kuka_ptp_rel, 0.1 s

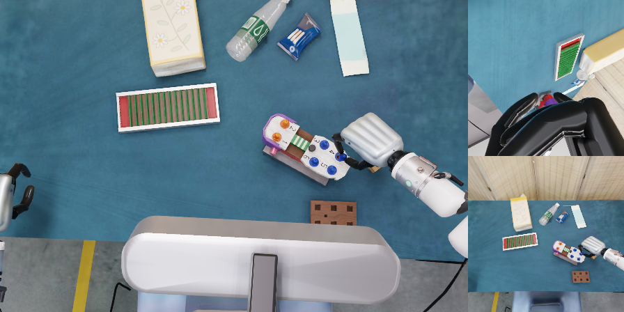R joints 52 -57 -5 -88 -96 45 21, 401 -227 147, -34 46 -82, 81 59 0, 13, tips -20 105 107, -41 117 136, -43 79 92, -54 79 74, -68 84 61. L joints -11 -69 8 -91 79 95 7, 320 420 187, 42 -61 -67, 88 9 47, 17, tips 28 97 114, 53 115 133, 49 78 87, 63 78 74, 72 83 55. Camera 209 1 1117, 19 1 -98, 3 -100 0

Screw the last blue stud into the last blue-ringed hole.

R: PTP_REL {A1 0.01, A2 -0.65, A3 -0.08, A4 0.85, A5 -0.09, A6 0.08, A7 0.27}
R: GRIP(0.0)
L: GRIP(18.0)
